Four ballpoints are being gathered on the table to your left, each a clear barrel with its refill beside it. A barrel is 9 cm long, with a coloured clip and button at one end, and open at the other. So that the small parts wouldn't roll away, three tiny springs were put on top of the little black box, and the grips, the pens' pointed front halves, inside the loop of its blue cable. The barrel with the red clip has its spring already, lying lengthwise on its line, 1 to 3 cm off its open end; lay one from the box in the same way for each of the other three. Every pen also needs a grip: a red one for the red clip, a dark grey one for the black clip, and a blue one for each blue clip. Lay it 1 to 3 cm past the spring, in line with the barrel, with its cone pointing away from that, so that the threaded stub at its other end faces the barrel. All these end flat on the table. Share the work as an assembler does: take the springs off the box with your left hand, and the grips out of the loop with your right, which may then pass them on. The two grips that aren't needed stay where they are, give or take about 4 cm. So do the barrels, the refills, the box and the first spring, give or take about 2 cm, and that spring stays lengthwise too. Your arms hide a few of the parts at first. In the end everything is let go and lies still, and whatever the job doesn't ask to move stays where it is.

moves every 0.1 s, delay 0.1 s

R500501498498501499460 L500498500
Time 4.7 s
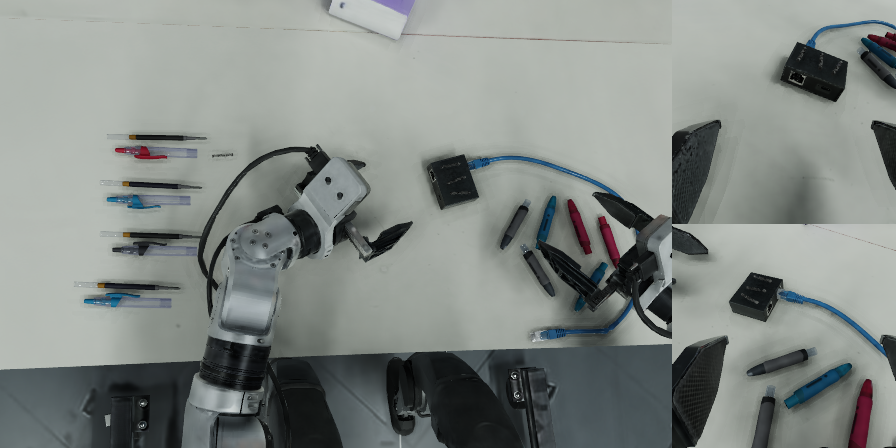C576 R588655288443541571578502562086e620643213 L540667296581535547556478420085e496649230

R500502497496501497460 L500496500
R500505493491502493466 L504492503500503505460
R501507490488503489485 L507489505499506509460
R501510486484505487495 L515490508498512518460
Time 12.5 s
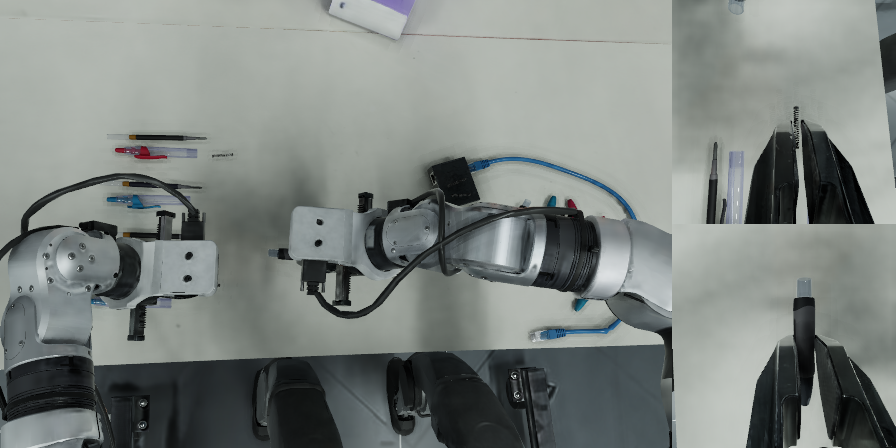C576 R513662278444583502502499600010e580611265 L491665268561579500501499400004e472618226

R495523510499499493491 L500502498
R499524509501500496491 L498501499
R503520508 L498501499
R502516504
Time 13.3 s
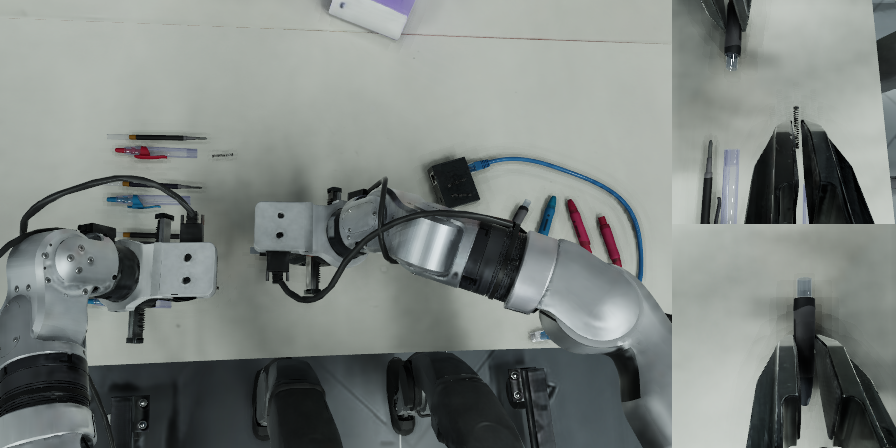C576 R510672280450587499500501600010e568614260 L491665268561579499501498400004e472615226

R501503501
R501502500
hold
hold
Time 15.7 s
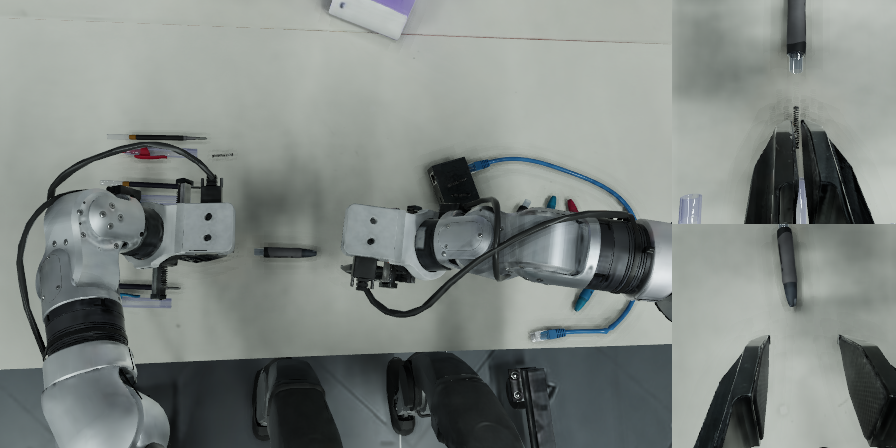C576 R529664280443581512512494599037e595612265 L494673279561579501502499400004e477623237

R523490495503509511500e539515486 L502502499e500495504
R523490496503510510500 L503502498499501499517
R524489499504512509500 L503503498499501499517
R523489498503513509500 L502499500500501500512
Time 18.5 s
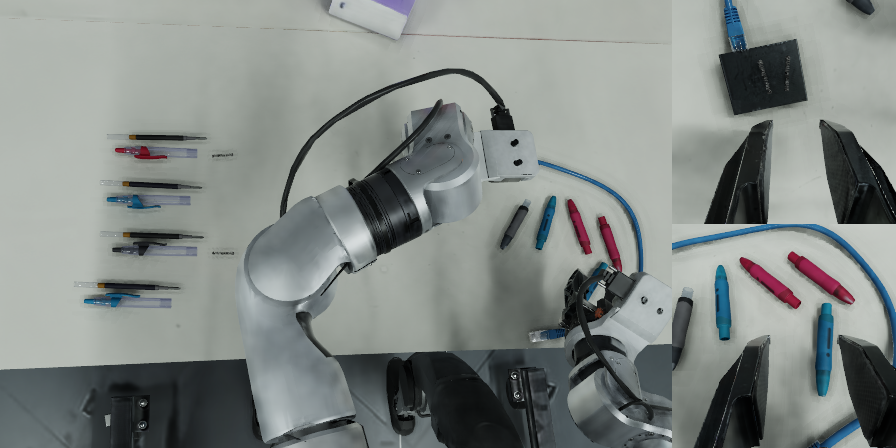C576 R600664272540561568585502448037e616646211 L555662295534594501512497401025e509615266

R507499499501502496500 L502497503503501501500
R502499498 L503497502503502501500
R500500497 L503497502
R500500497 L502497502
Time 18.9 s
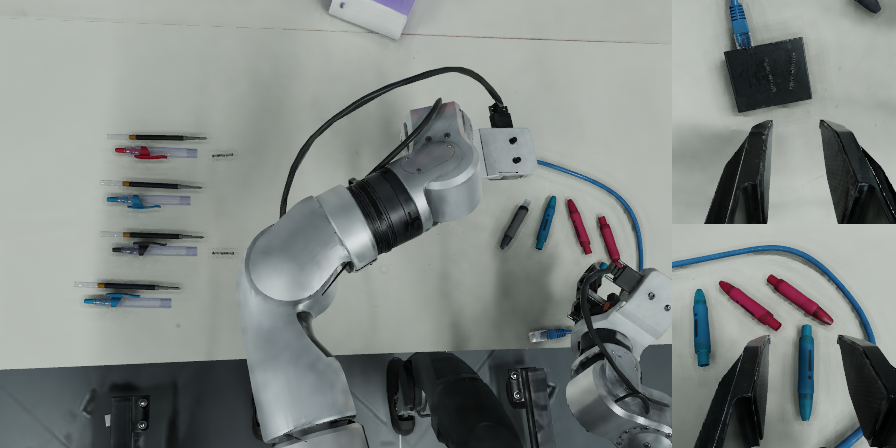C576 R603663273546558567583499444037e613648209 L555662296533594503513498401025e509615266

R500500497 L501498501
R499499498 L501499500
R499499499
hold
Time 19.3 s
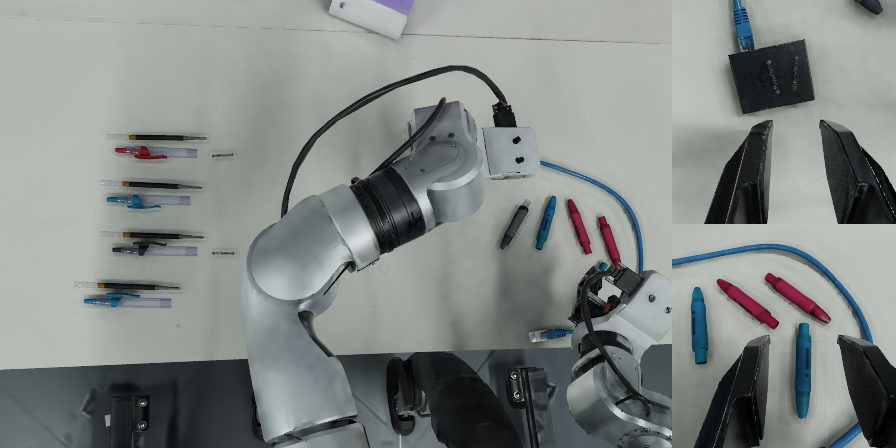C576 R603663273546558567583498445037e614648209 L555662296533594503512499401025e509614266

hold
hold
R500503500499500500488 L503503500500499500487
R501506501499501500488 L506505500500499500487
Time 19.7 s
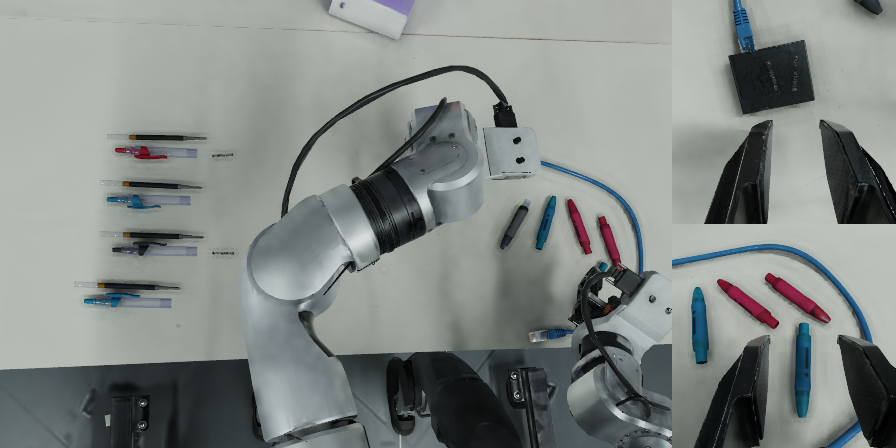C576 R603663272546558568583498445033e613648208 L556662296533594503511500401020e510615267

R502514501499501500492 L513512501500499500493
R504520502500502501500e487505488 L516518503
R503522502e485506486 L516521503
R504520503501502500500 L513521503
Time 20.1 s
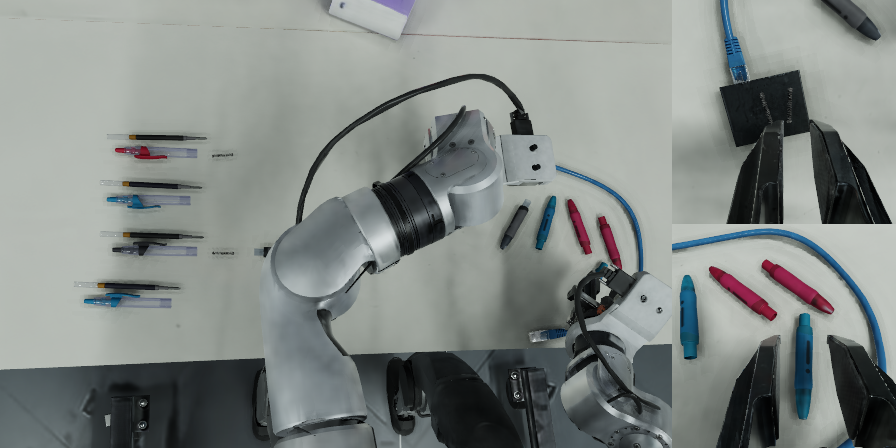C576 R603668272546559567583499444026e612648207 L561665296533594503510500401013e514616267

R504514503 L506517503
R502510501 L502512501
R499506500 L498508501
R499503500e494502498 L498505499
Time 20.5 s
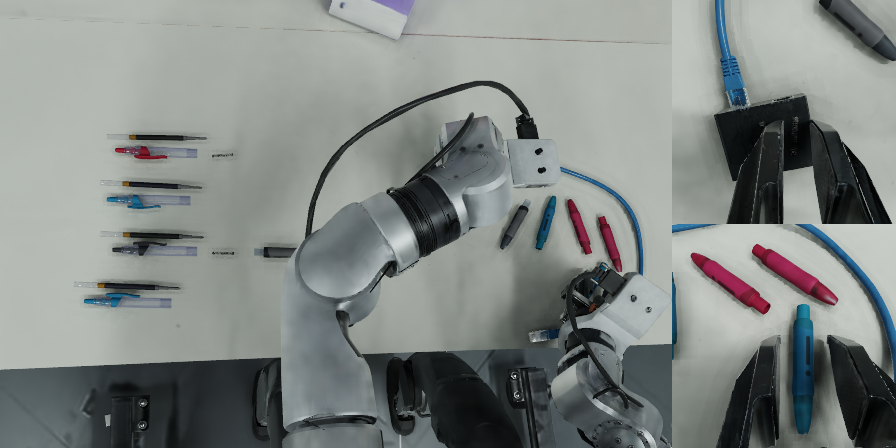C576 R605673273547558566582498443026e609649204 L564669297533594504511500401013e518619266

R499502500499501501475 L498504499499499501487
R500501500499501500475 L498504499499499501487
R501500500500500500488 L498504499
R500500501500500500491 L498504499
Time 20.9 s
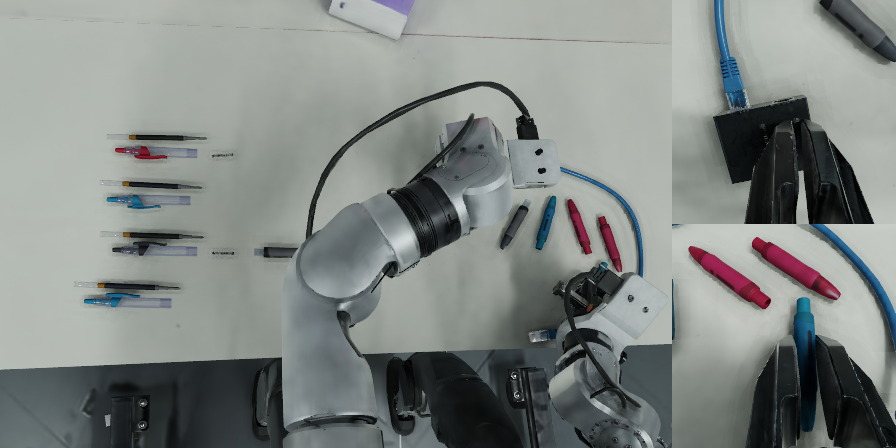C576 R604673273547559566582498443010e608649204 L565669297533594504511500401003e519619266

R500493501500500500491 L498499499
R500487500500501500491e493503501 L498495499
R495475500500497501491e494504504 L494486499
R492466500500494500491 L492478499
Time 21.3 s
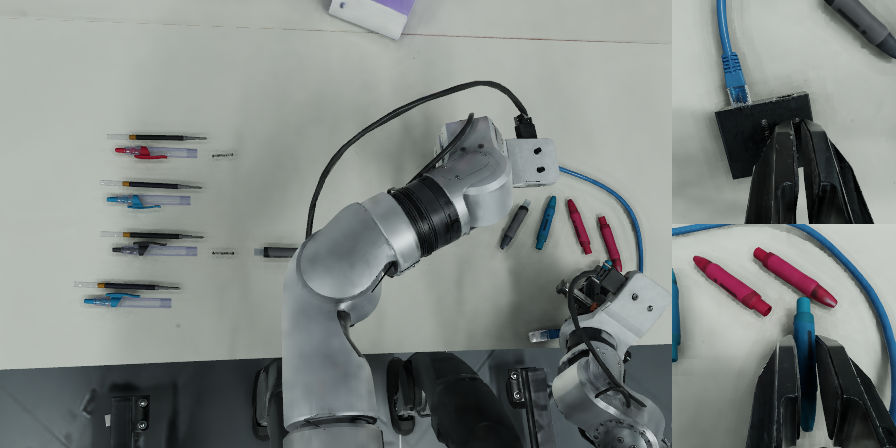C576 R604670273548558566582498443010e608650204 L563669297532595505513501401003e518618266

R477471499500480500491 L479480497
R463482497500470500491 L467487495499502498497
R448493495499459500491 L452494494499503498497
R436499494499453501491 L447498492499505498497
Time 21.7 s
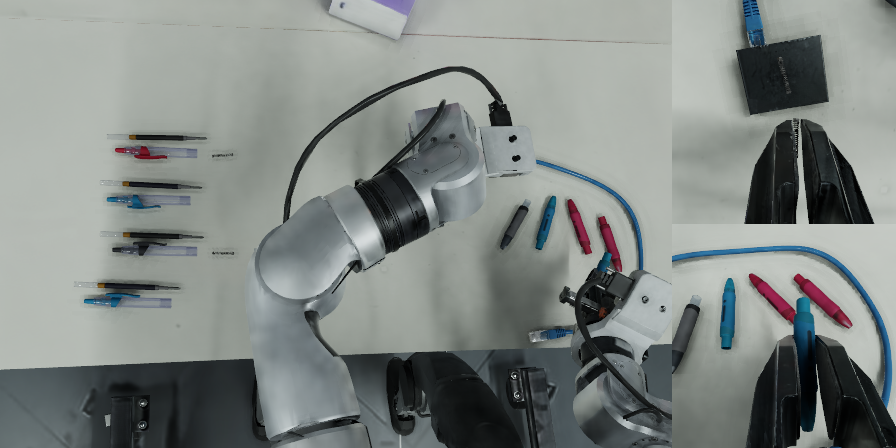C576 R597661273532557576593497463010e611648207 L552664298530595505514501401003e509615266

R431502492498451501491 L443500492500506498497
R428502489498452504491 L443501492500506498497
R428503487496454505491 L443502493500506498497
R431504487497456502491 L442501495501506499497
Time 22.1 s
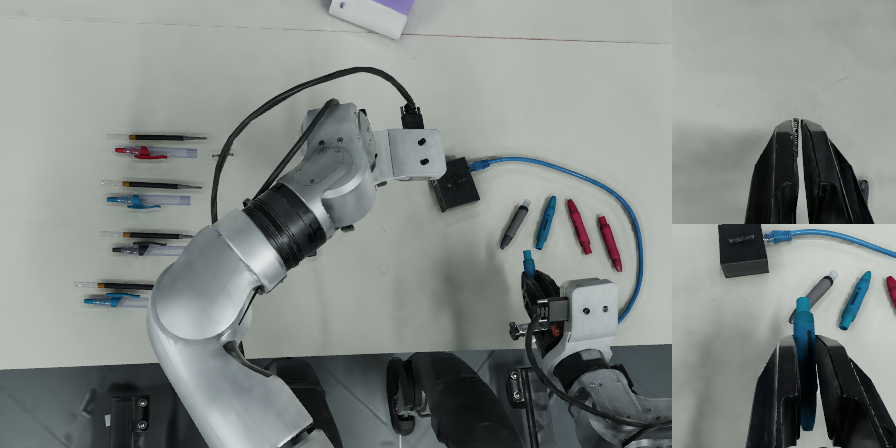C576 R575661273485557581598497520010e622641217 L530665296531595503511499401003e492614259

R435505487497458500491 L440501496501505499497
R437508487497460499491 L437501497501504499497
R439508487497462498491 L440501498501504498497
R439508488497463498491 L442501499501503498497
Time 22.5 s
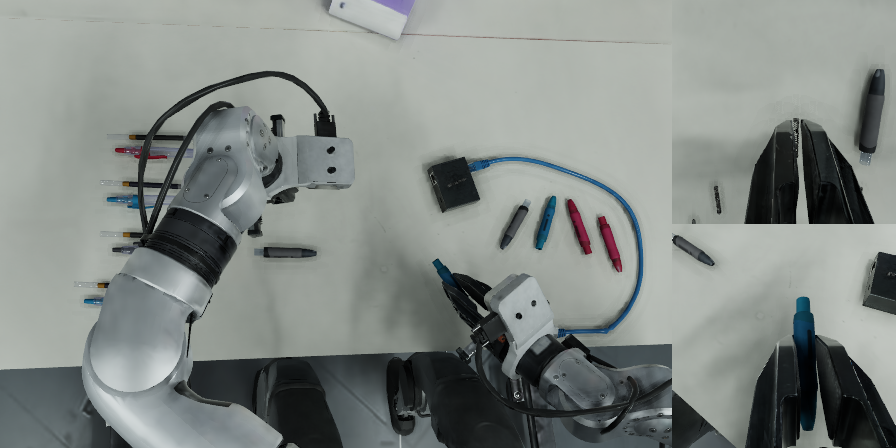C576 R552660271446556563576499565010e618641231 L509667294531595500506498400003e483613251

R441508489497466497491 L455505500
R442509491498468497491 L465509500501501499497
R442508492498470497491 L481513500
R443507494499472498491 L490515499
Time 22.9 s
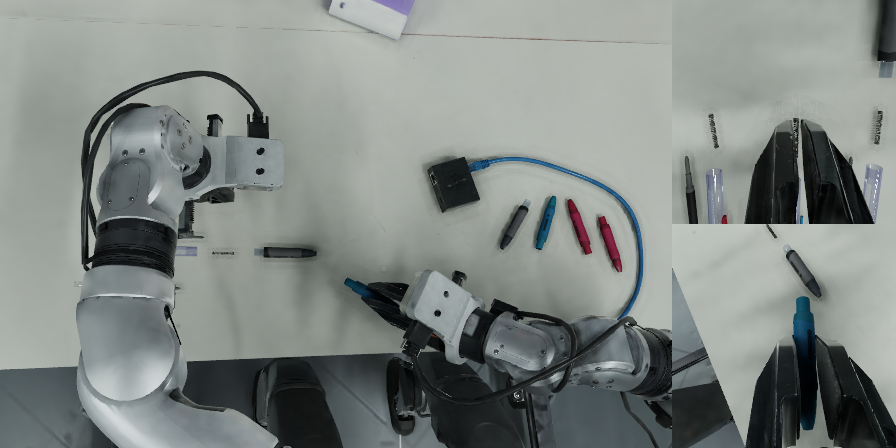C576 R530661267425557534541499591010e606640246 L495670294533594500502499400003e482615250

R444506495499475498491 L496512499
R445505497500477499491 L497509500
R455509500500483499491 L497504500
R466513503500488500491 L497502499
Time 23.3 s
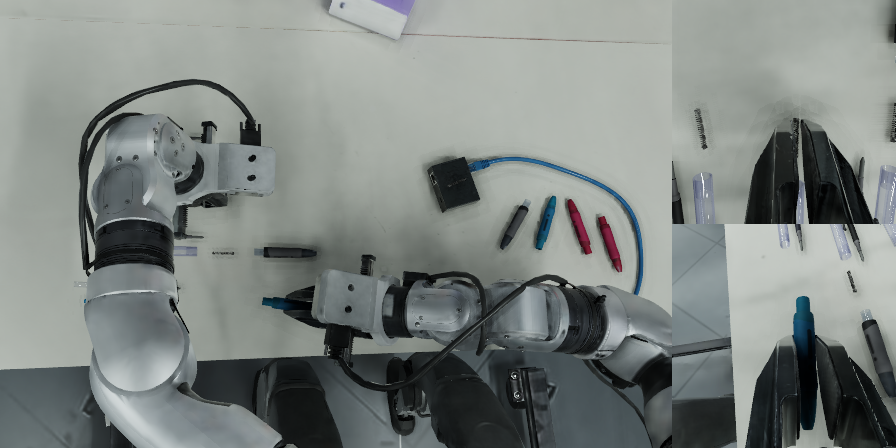C576 R510663264419558508510500600010e591636256 L493674294533594499501499400003e483617250

R482519505500495500491 L497500499
R490521505 L497500499
R496517505 L497500499
R497513503 L498500499
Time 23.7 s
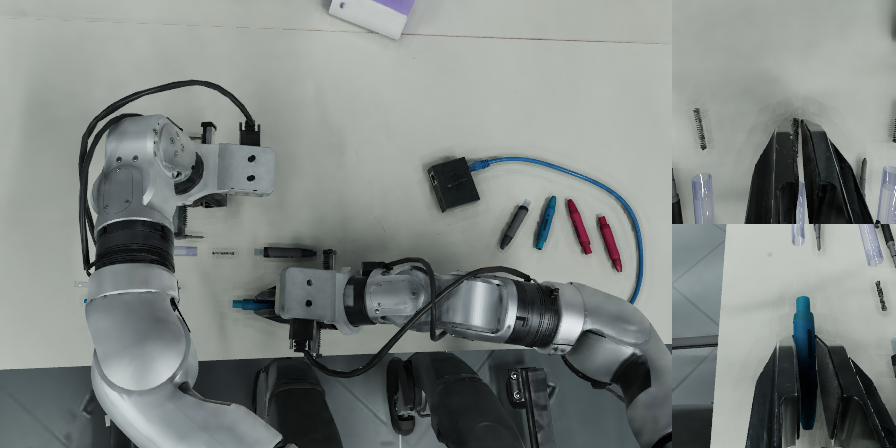C576 R504671265420559502503501600010e584635256 L493674294533595499502499400003e483617250

R497504503
R497499502
R497497502
R497497502
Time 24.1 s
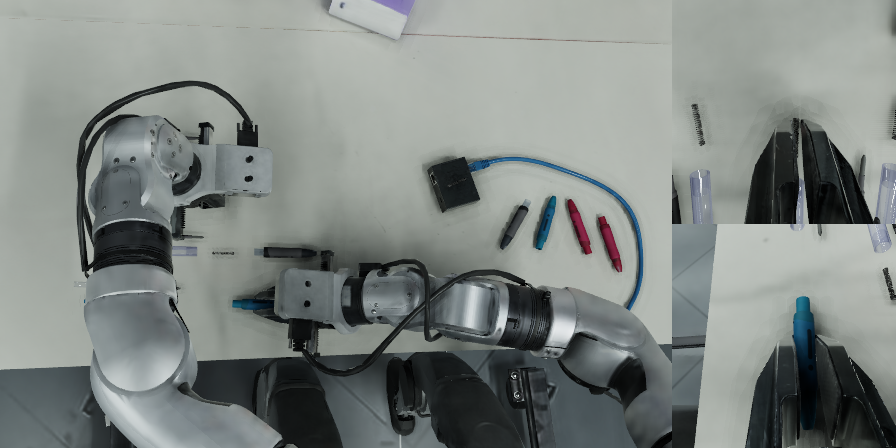C576 R504674265419559502502500600010e584636255 L493674293533595499502499400003e483617250

R497497502
R497497501
R498497502
R499497502
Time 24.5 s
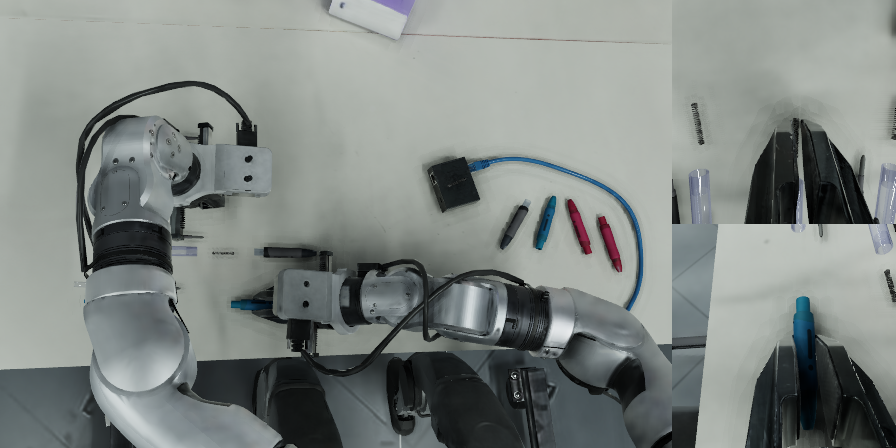C576 R504674265419559502502500600010e583636255 L493674293533594500503499400003e483617250

R499498502
R499498502
R499498501
R499498500
hold
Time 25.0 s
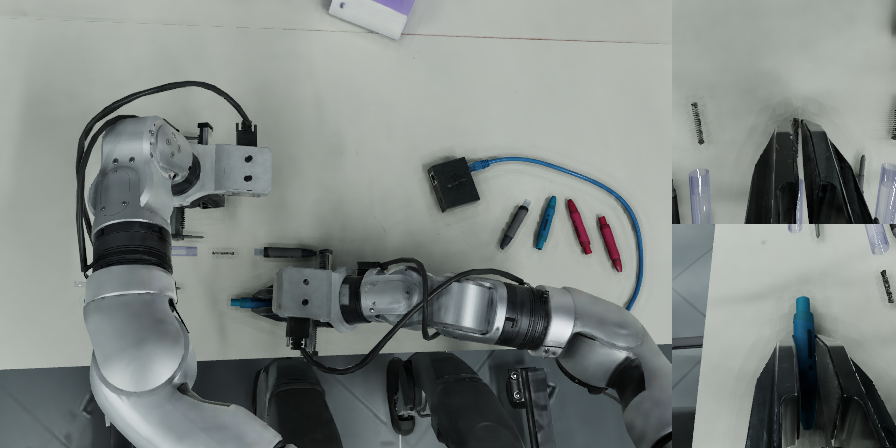C576 R503673266419559502503500600010e583636255 L493674293533594500503499400003e483617250

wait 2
R499500499 L500500500500500500517
R498501498 L500501500500500500517
R498501498500499500517 L500500500500500500513
R499502499500500500517 L500498500
R501501500500500499513 L501485500
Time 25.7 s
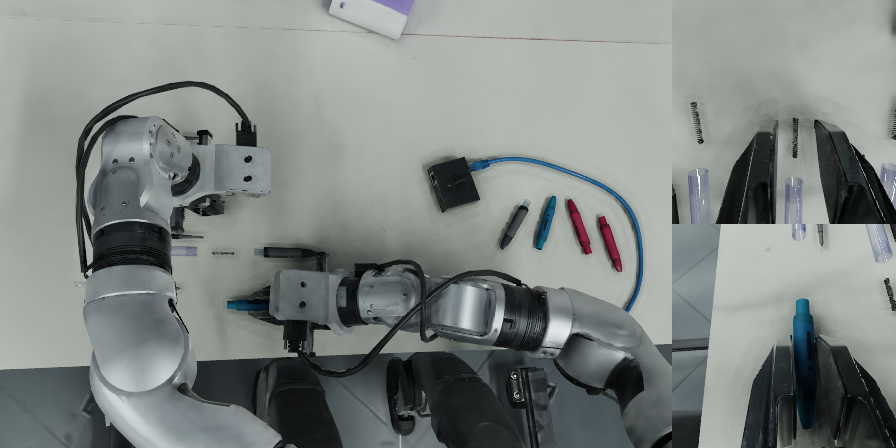C576 R502673265419558502502500600018e583636255 L492674293533594500503499400019e483617250

R501499500 L501473500
R501487500 L512466502502498496506
R502475501 L524468503503496492506
R512469502499503500513 L541477505504492486500
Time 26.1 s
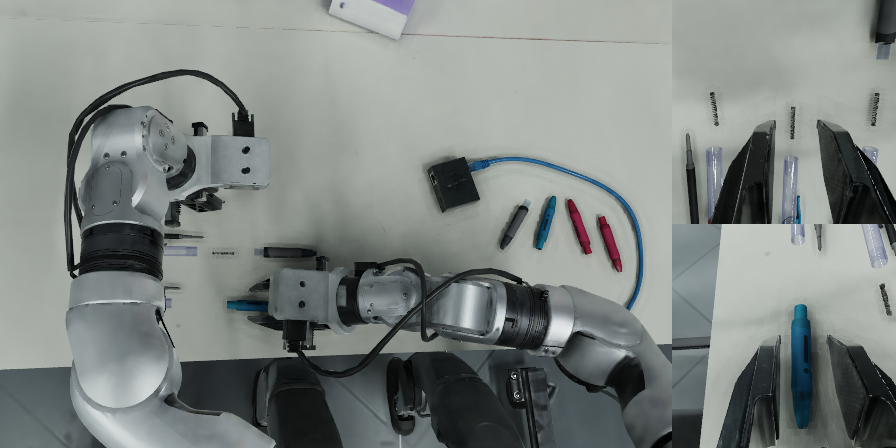C576 R502670265419559502502499600025e583635256 L493666293534594501505499400024e481613248

R522472503499505500513 L554485507505490482500
R539482505499509500507 L563490507505489481500
R550491506499512500500 L565491507504488481500
R559497507499515500500 L566491507503489484500
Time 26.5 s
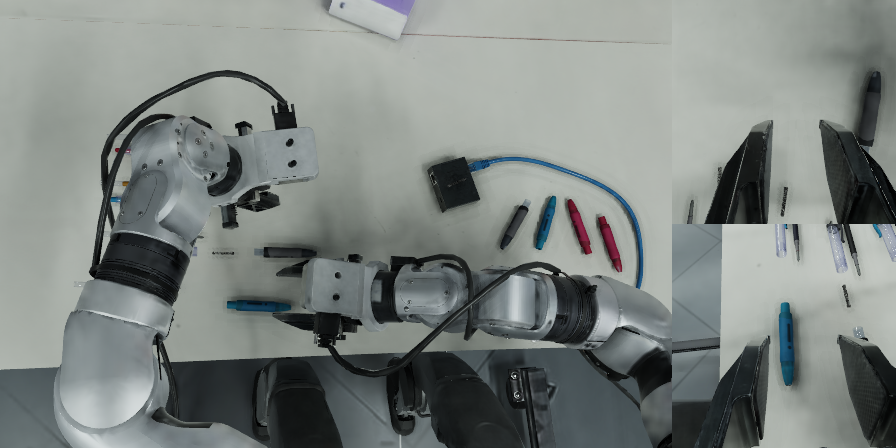C576 R512662268420559509510499599038e592634257 L510662295550586511518502402025e479613246

R561496507500516501500 L566492506503490485500
R561496507500517501500 L565492505502491489500
R561496507500517501500 L564492506502492491500
R561495508500518501500 L562496505501493494500
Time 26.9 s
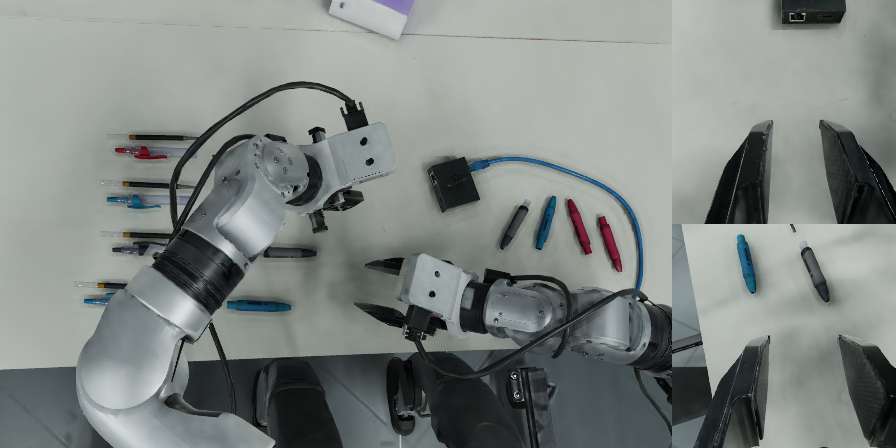C576 R535662270424560525531499595038e611635248 L533661296561577519530500405025e483617249

R561495509500519502500 L559498506501494496500
R560494510501520502500e539484453 L546499505501496498500
R560494511501520502500e533479452 L535500505501497499500
R561494513502521502500 L517499505502497500500
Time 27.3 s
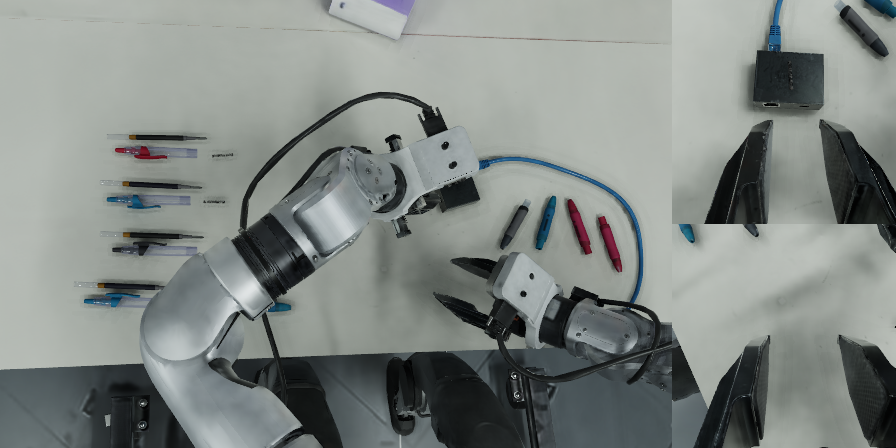C576 R557662272432560542553501585038e627630233 L552662297563574523536498407025e491622256

R563494515502522501500 L509496504
R563493515503523501500 L503494504
R564493516503525501500 L504494502
R565494517503526501500 L504493502
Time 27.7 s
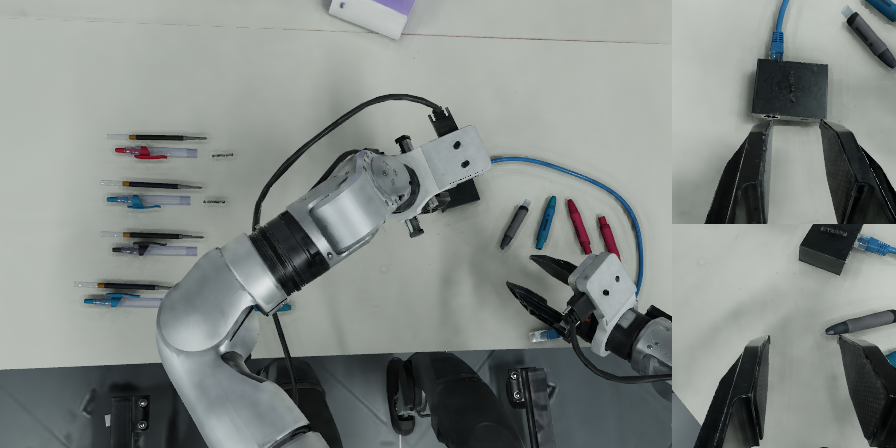C576 R579662274446560559574501567038e634619218 L554663298562575525539498408025e493623257

R566494518503526500500 L504493502
R565498517503526500500 L504494501
R564502516502526499500 L503497501
R550504513502521499500 L502498500
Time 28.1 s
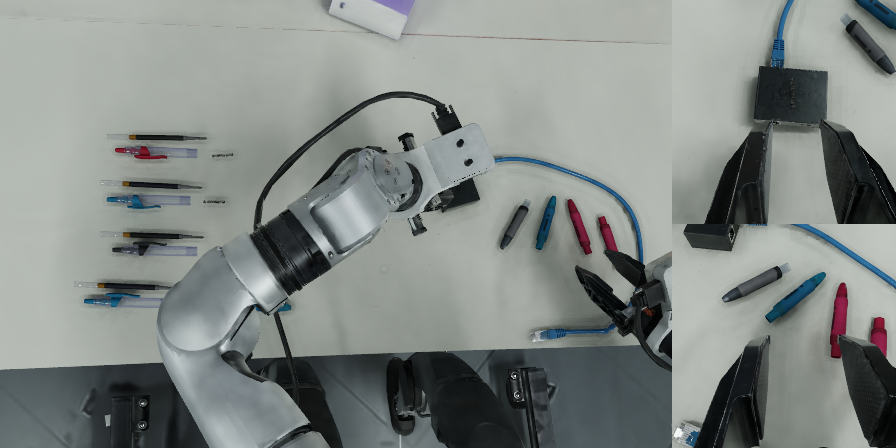C576 R600662278466559573591501542038e635611210 L555662298563574525538499408025e494623257

R539506508500515499500e499506492
R522506502499508499500
R514506498498504498500
R507505496498501498500
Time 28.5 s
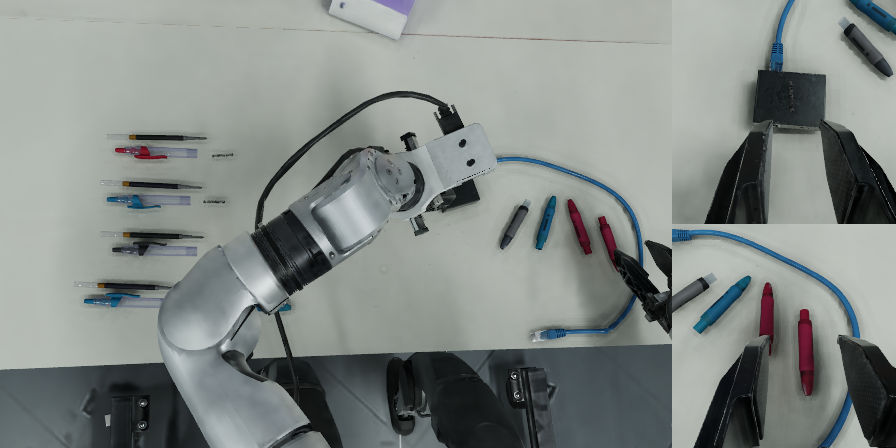C576 R611662281478556580597501526038e634613207 L555661298563574525538499408025e494623258

R506505496498501498500
R505505497
R505505497
R504504497
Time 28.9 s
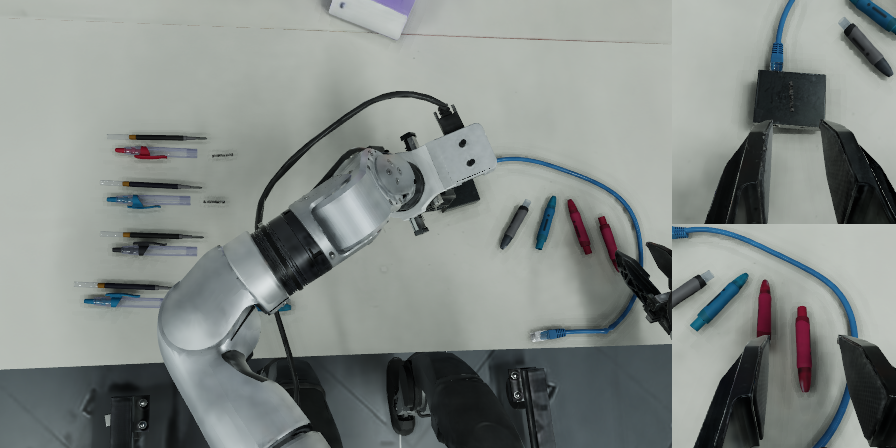C576 R612663281479557579597500525038e634612207 L555661298563574525538499408025e494623258

R503503498
hold
hold
hold
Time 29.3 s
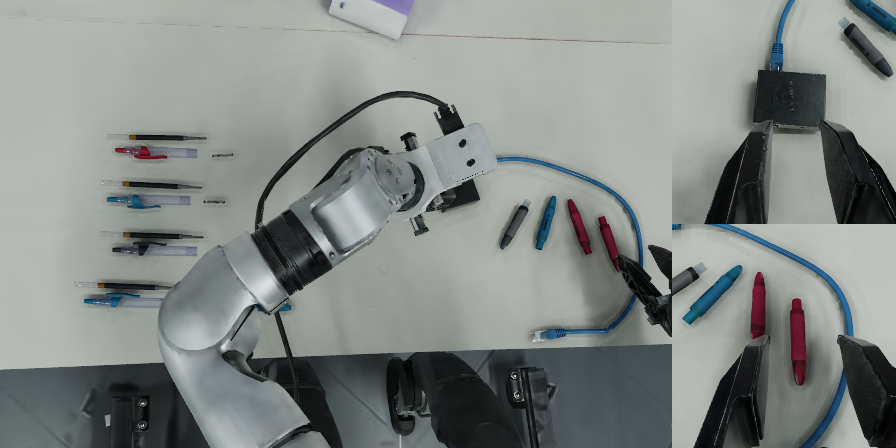C576 R613664280480558579597500525038e634612207 L555661298563574525538499408025e494623258

hold
R499503501500500500488 L502503501500500500487
R499506501500500500488 L504505502500500500487
R498514502499500500492 L510512505500499500493
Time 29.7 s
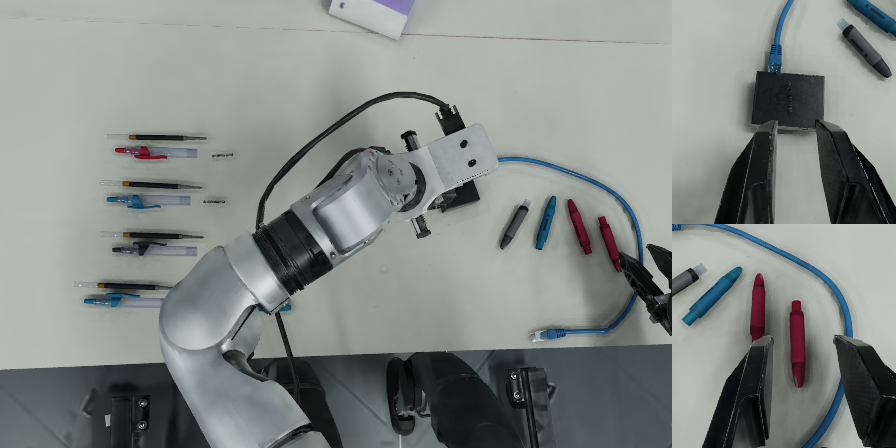C576 R612664281480557579597499525027e634614208 L557661298564573525538499407014e495624258

R499521502 L513519509
R499525501 L514521509
R499527498 L510522509500498501500
R499521497 L505516506
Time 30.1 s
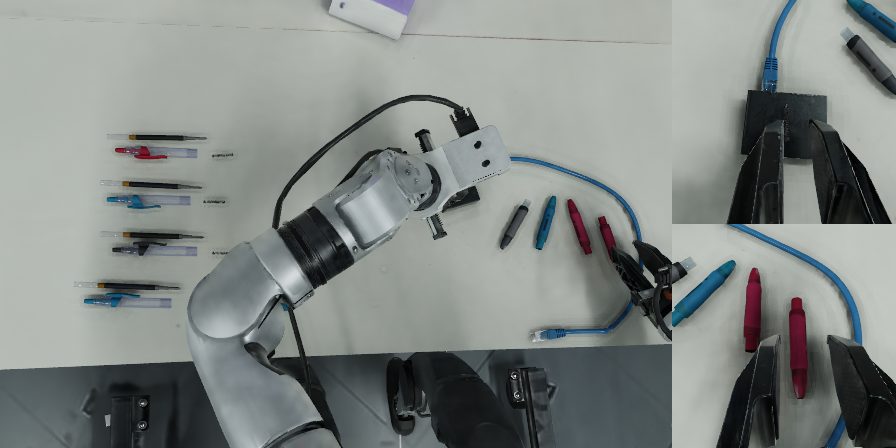C576 R612669283480557579597499525026e634618209 L562666300564573525538499408013e499626259

R499514497 L501512503
R499507498 L497509501
R498503499 L498507500
R498501499500499501475 L499506499499500501487
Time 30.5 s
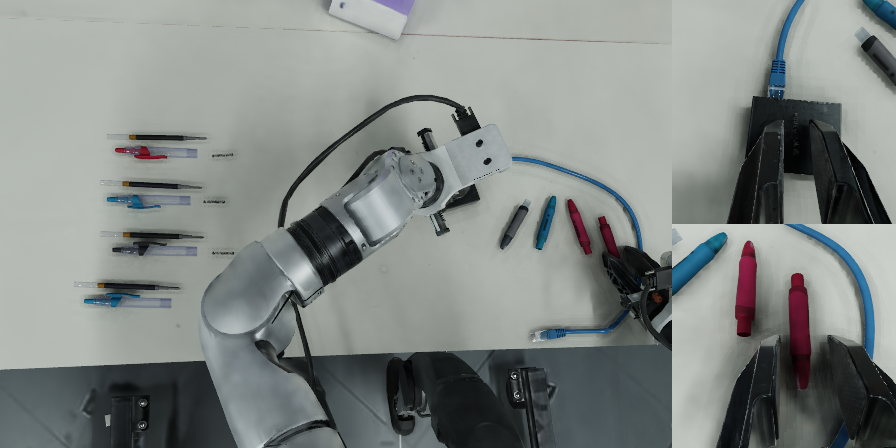C576 R612673282480559578597499525026e633622209 L563669301563573527539500408013e501627260

R498501499500499501475 L499505498499500501487
R498501500500499501488 L499505498
R498501499500500501492 L498505498
R498494499500500501492 L498500498
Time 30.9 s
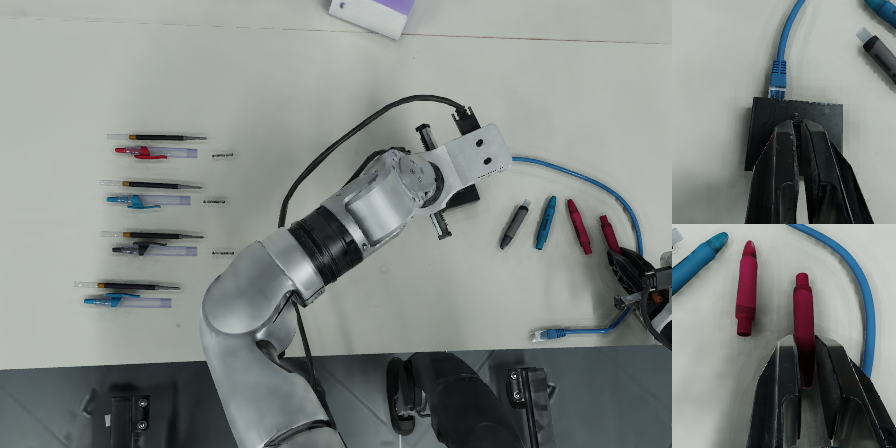C576 R612673282480558579597499526010e633621209 L563669301563573527539500408003e501627260

R498488499500500501492 L498496498
R496474500500497501492 L495487496
R494462503501495501492 L493478496
R481465503500485504492 L482478490500503499498
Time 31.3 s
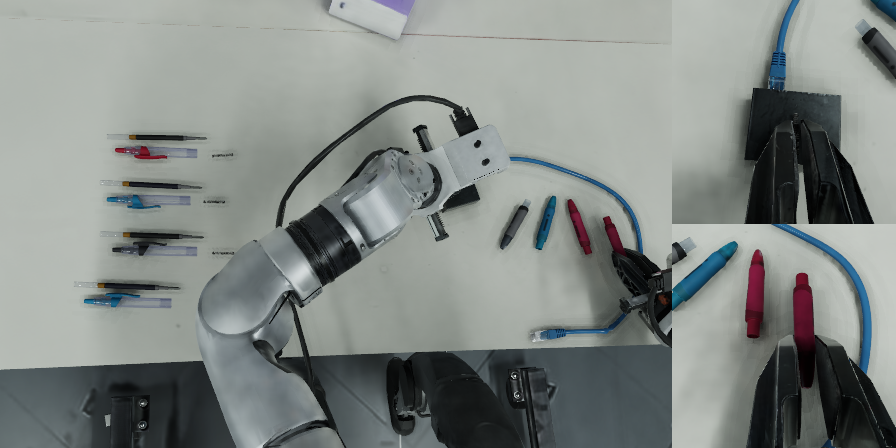C576 R612667281478560577596499529010e634617210 L560667300561574526540500408003e498626259

R468472504499477507492 L472484484500506498498
R458482502496470508492 L459492477500508498498
R454489499493468508492 L456495472501510498498
R452498494488469508492 L453496471502511498498
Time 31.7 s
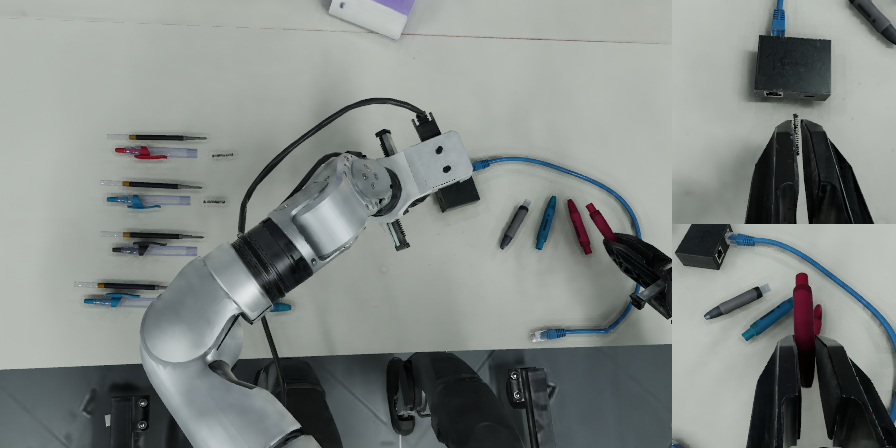C576 R600658284452557567584506554010e635612214 L548665295562575522536498407003e489622254

R453503491485472507492 L453496471502512498498
R454505489482476507492 L452496472502512497498
R455504489480480508492 L451496473503511497498
R456502491480484509492 L449497474503511497498
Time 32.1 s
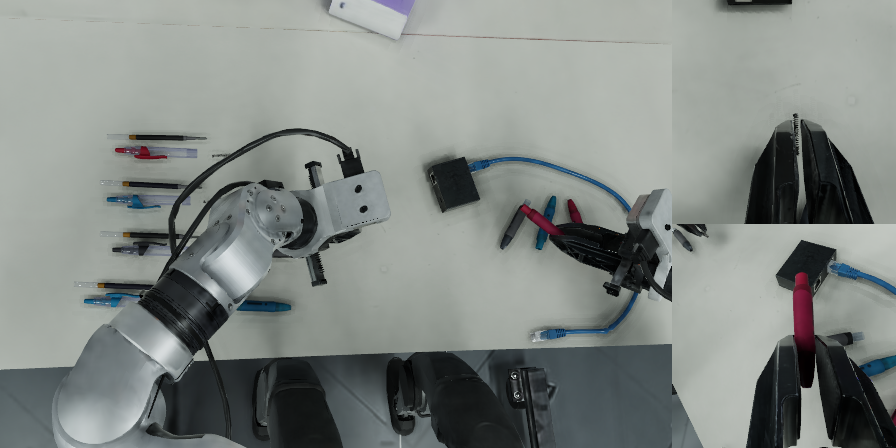C576 R582655284427556539559523578010e633618226 L529666284565575514524497403003e477616241

R457501493479488510491 L447497476503510498498
R465500494482493509491 L446497476503510499498
R473499496485496508491 L444498476503510499498
R486498498492498505491 L444499476503509499498
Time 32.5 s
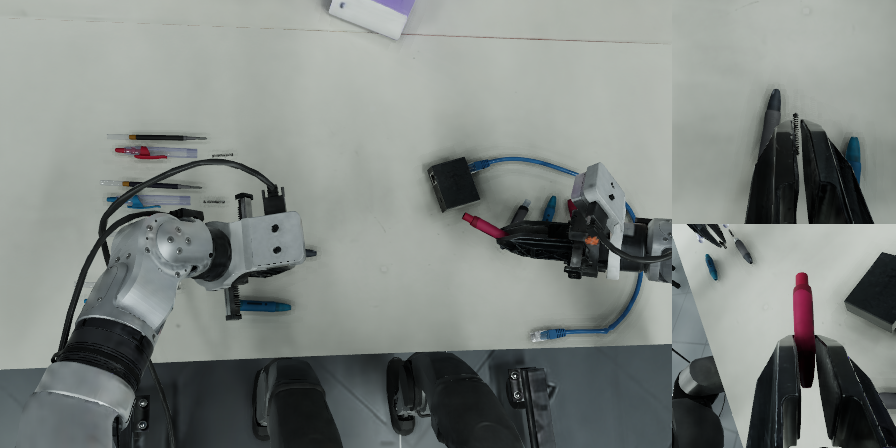C576 R567656282417553516544545578010e628624238 L510666274568573505511497401003e473612232

R493496500497499503491 L443500476503508500498
R498496501 L451502480502506500498
R498495501 L460505484502505500498
R498495501 L475511491
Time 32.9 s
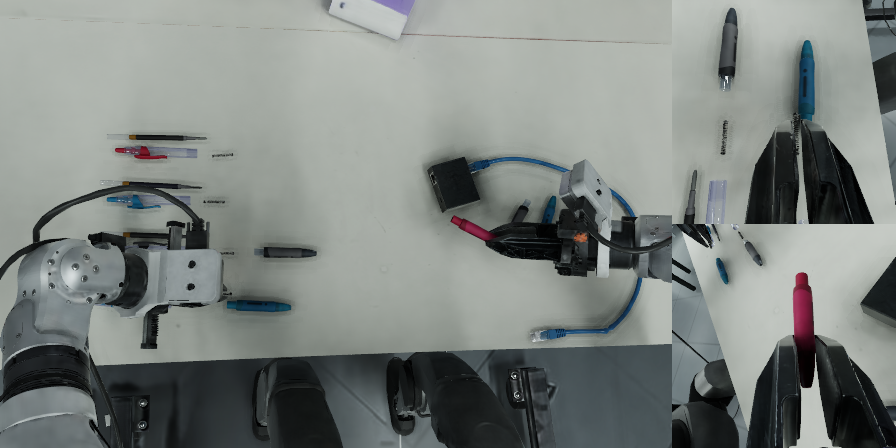C576 R565656282415552513542550576010e626625240 L493668266570572498499498400003e473615230

R498495501 L484516495
R498496501 L491515498
R499497501 L492512498
R499498501 L493506498
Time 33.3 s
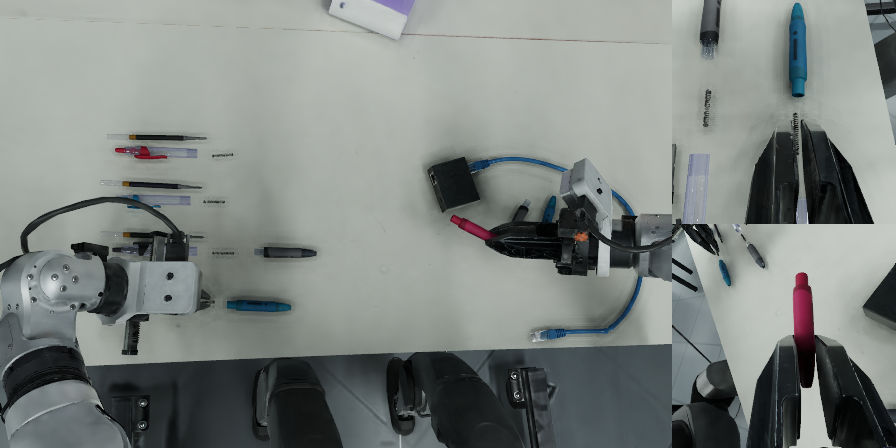C576 R565655282415551513541550576010e626625240 L490672265570571498498499400003e474620231

L494503498
L495501498
L495501498
L496500498
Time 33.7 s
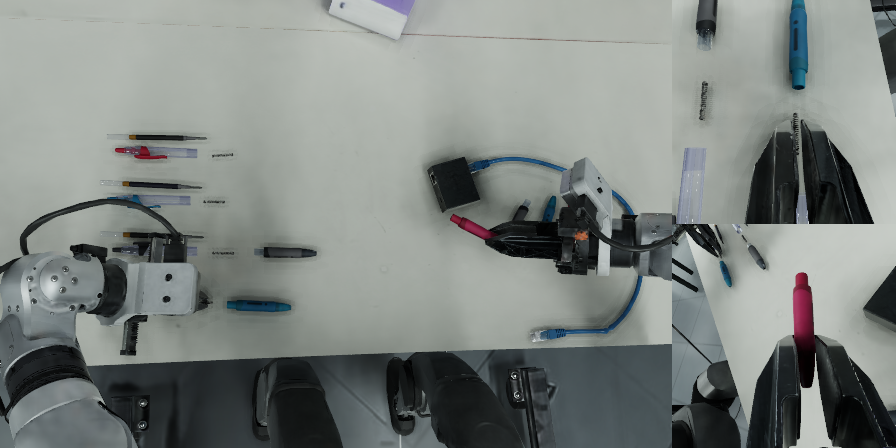C576 R565655282415551513541550576010e626625240 L489673265570571498498499400003e474621231

L496500498
L497500499
L498500499
L498500499
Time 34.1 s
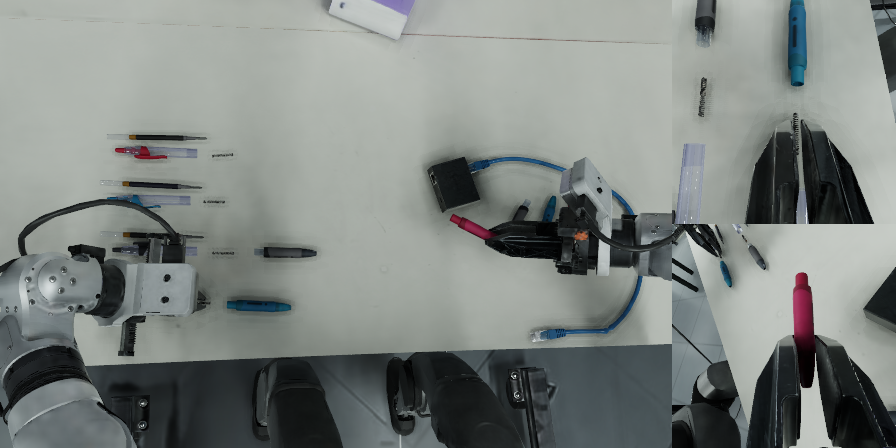C576 R565655282415551513541550576010e626625240 L489673265569572498498499400003e474621231

hold
hold
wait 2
L500501500500500500518
L500502500500500500518
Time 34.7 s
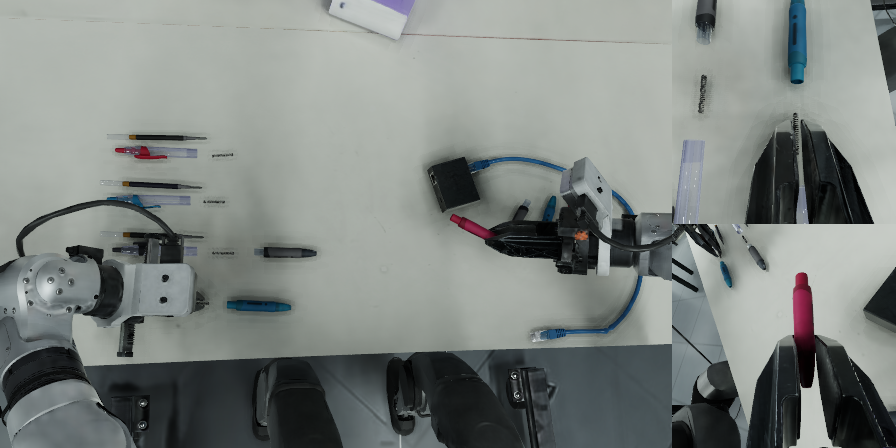C576 R565655282415551513541550576010e626625240 L489673265569572499499499400005e474621231

L500500500500500500512
L501498500
L502485500
L502473500
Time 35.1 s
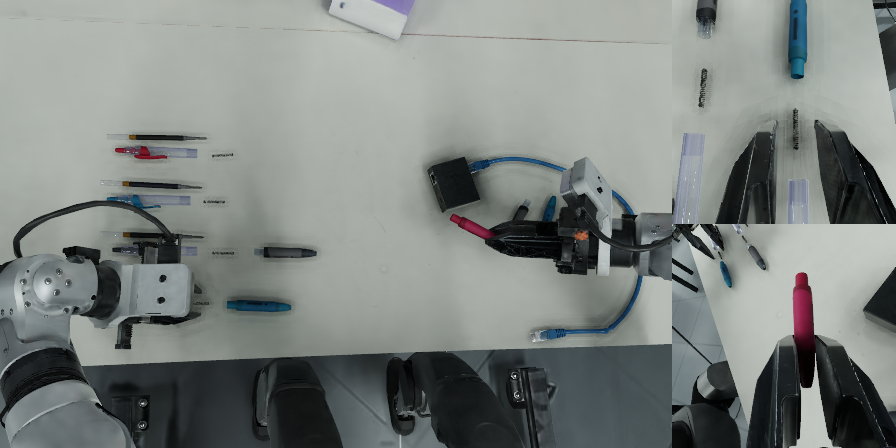C576 R565655282415551513541550576010e626625240 L488673264569573499500499400019e474620231

L510467503503502500512
L520468508506503500512
L533476511510505501507
L543483514513506502500
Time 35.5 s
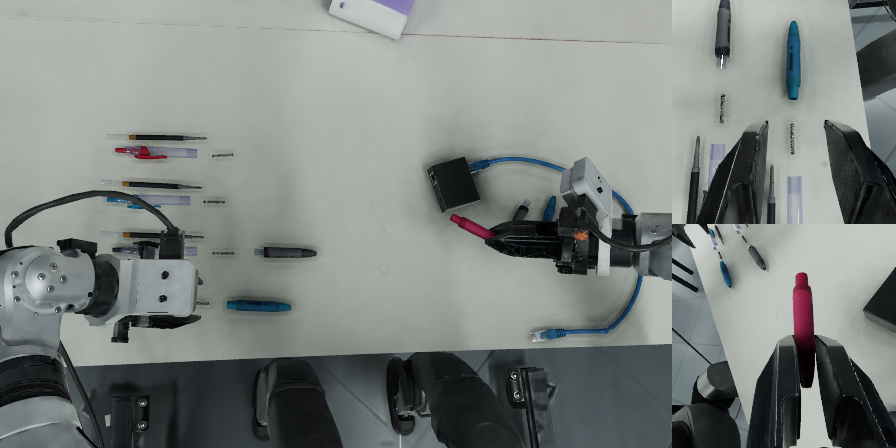C576 R565655282415551513541550576010e626625240 L491662266566575501498504400031e472609228

L549490514514507503500
L550491514515508504500
L551490516516508505500
L550489516517508505500
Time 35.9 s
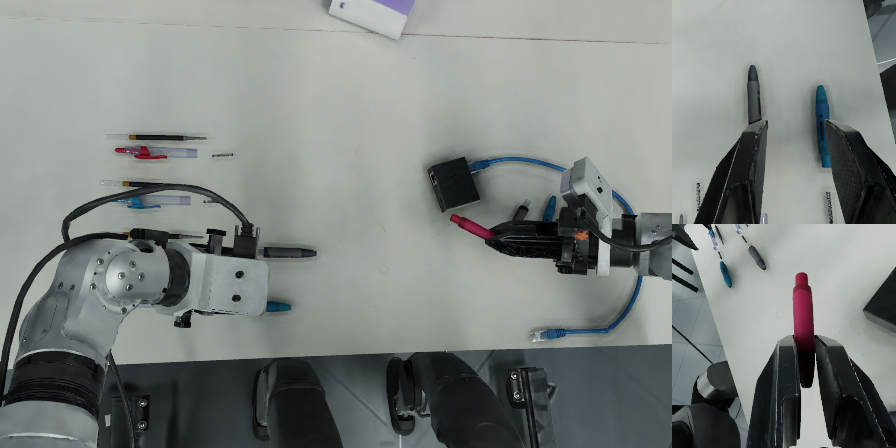C576 R565655282415551513541550576010e626625240 L505659270564576508491517402031e472603227

L549490516517508506500
L548490516517508506500
L549489516517508506500
L548489516517507506500
